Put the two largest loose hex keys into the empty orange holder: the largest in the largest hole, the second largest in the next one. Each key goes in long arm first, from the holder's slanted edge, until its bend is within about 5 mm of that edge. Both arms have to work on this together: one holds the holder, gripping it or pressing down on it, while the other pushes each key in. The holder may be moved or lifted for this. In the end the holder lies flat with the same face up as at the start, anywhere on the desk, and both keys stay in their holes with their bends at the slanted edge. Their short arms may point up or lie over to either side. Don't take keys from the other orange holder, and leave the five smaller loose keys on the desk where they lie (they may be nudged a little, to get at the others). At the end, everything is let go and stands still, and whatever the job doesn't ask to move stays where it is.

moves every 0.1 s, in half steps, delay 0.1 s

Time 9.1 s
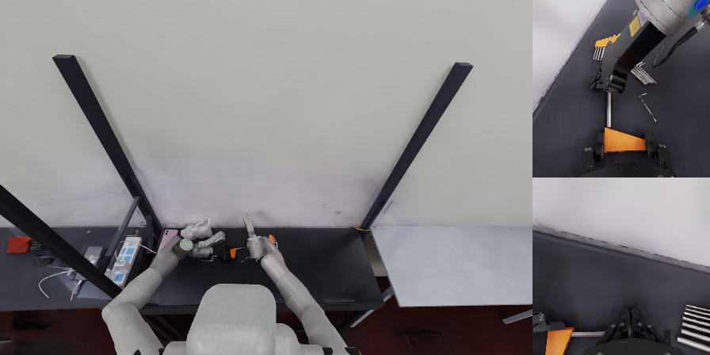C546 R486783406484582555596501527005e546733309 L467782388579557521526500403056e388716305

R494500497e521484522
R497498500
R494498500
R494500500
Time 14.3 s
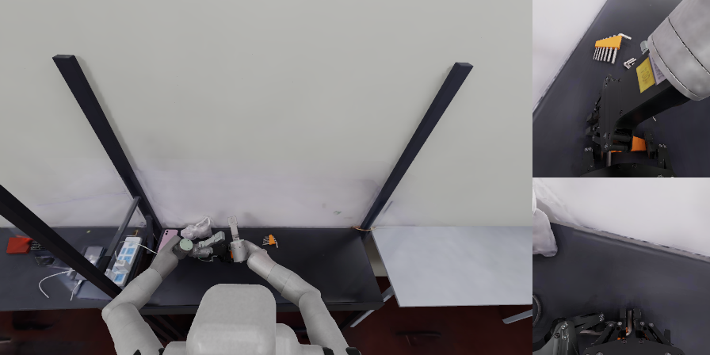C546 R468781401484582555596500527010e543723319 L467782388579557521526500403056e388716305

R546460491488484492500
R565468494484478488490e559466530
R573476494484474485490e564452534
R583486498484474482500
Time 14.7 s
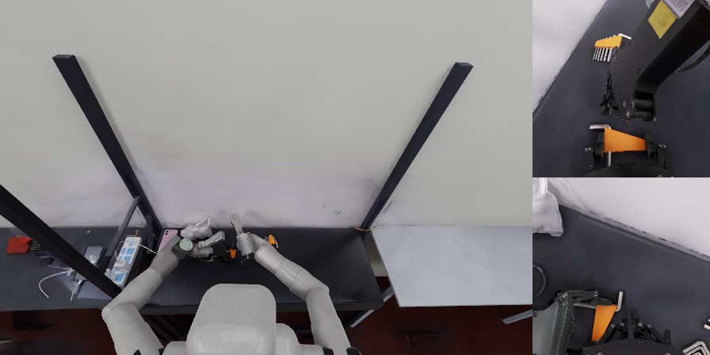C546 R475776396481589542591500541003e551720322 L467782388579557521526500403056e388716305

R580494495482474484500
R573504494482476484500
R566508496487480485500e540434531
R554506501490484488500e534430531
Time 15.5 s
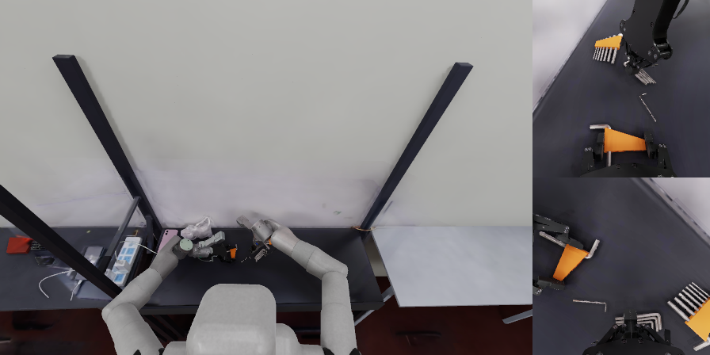C546 R494778391486598516573500568000e563700331 L467782388579557521526500403056e388716305

R526502507497494492500
R519506503495492493500
R516510504494488492500e479456514
R516510504494488492500e472450515
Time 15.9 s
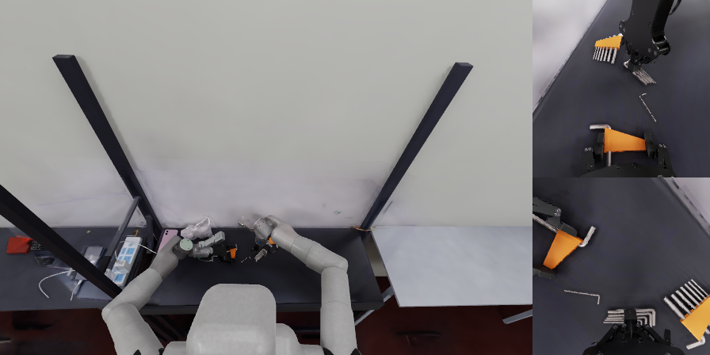C546 R497780390488599509569501573000e561694334 L467782388579557521526500403056e388716305

R516502512497492492500
R513498512501498496500
R507498507
R506500503
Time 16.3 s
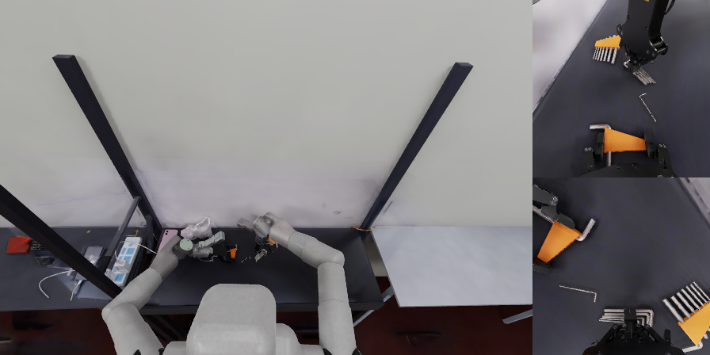C546 R499781390491599507565501576000e557688336 L467782388579557521526500403056e388716305

R506500503e496492502
R506500503
R506498505
R503498503
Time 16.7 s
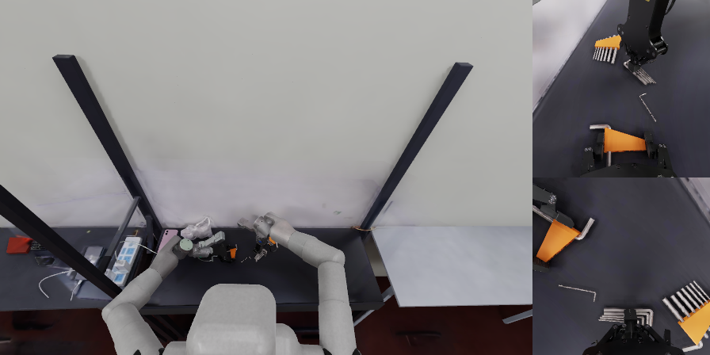C546 R499781390491599506565501576000e557687336 L467782388579557521526500403056e388716305

R504500504
R504500504
R504498504
R504498504
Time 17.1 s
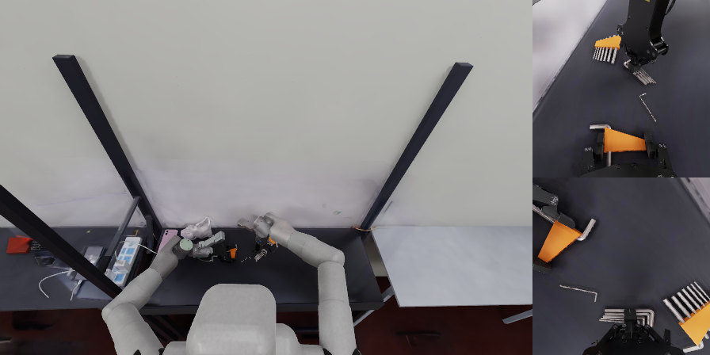C546 R499781390491599507565501576000e557687336 L467782388579557521526500403056e388716305

R506500503
R506500503
R500508506
R498518509
R500520506
R503518500e483490504
R504510501e486484503
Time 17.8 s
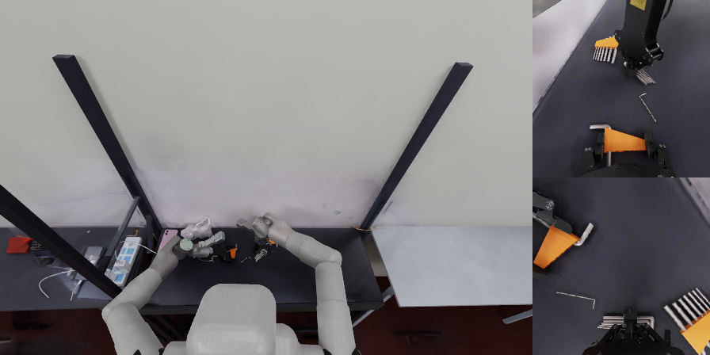C546 R497784391490599507565501576000e555688336 L467782388579557521526500403056e388716305

R510502507
R503504508
R499504513
R494504516
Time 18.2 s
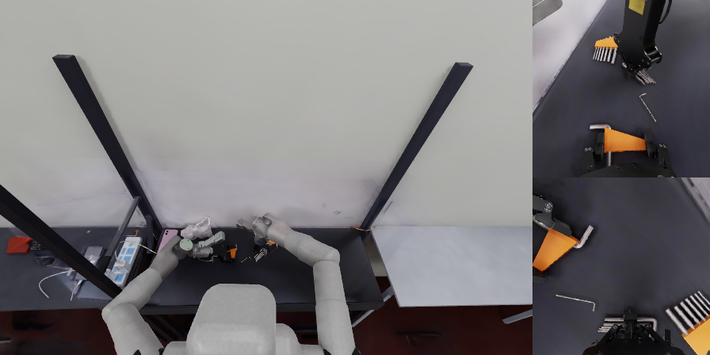C546 R497784392491599507565501576000e552686336 L467782388579557521526500403056e388716305

R489504515e462494500
R485502516e456494500
R484502518
R479502514
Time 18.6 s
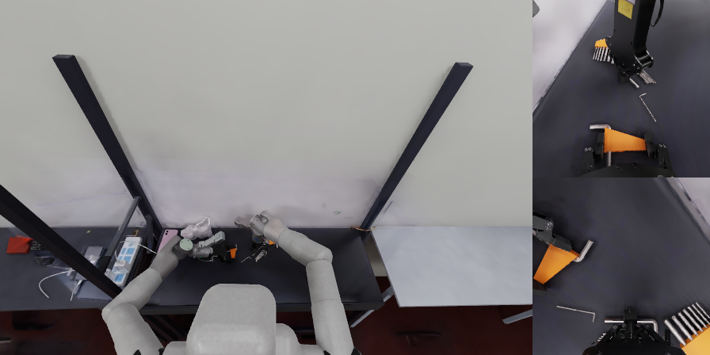C546 R494784395491599506565501576000e545685336 L467782388579557521526500403056e388716305

R478504507
R480504501
R483504495
R493502496
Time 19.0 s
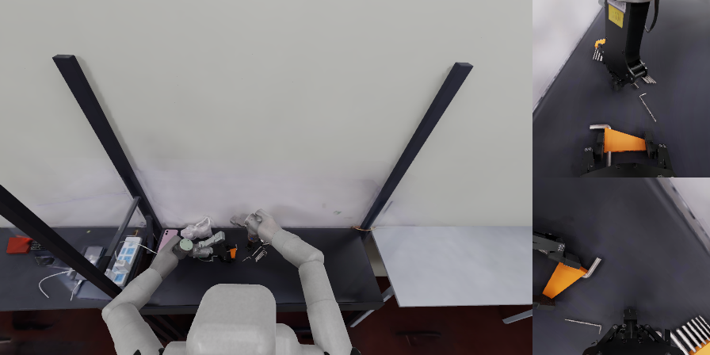C546 R489785396491599507565501576000e539686335 L467782388579557521526500403056e388716305

hold
R504490501
R504480501
R509476505506500505514
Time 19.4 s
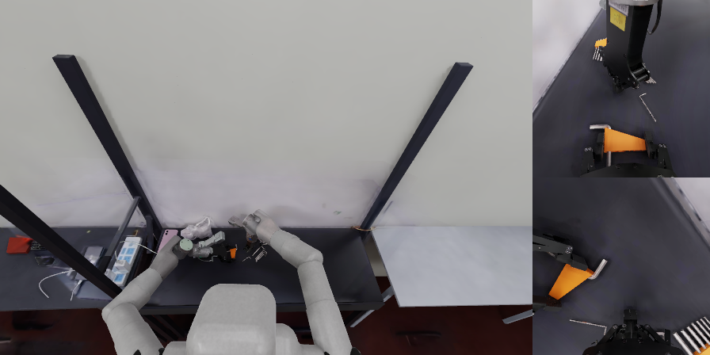C546 R487784395491599507565501576000e540686336 L467782388579557521526500403056e388716305

R512478508513500512513
R524480506516500518510
R533478506518500522500
R540480507518502522500
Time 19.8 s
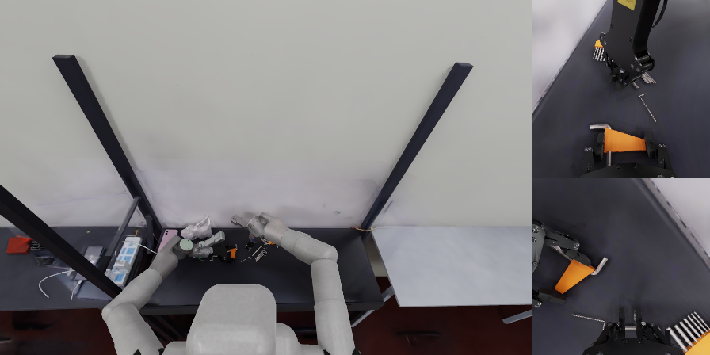C546 R488780396481597516564500577013e552683336 L467782388579557521526500403056e388716305

R537486504516502521500
R530490503512502514500
R526494502510502512500
R521496503510502512500
